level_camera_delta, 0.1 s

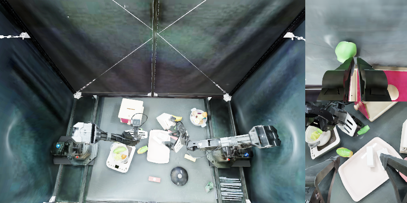R 101 1059 252, -77 54 34, 57 37 73, 69. L -92 1228 354, 3 80 60, -100 1 4, 2. Camera 1244, 1 90 43, 100 -1 0

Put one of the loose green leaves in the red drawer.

R500500500500500500500 L508501479499502501501
